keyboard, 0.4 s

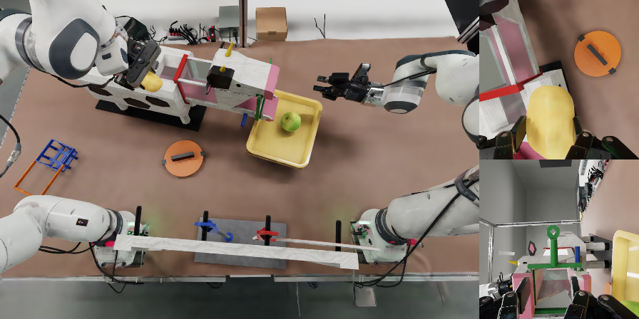R 286 766 595, -97 0 25, 0 100 -1, 47. L -303 602 496, 6 98 20, -49 21 -84, 53. Camera 1040, -2 94 35, 100 2 0

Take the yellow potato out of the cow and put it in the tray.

R> x1 L> d38 f1 s31 e2 j1 x40
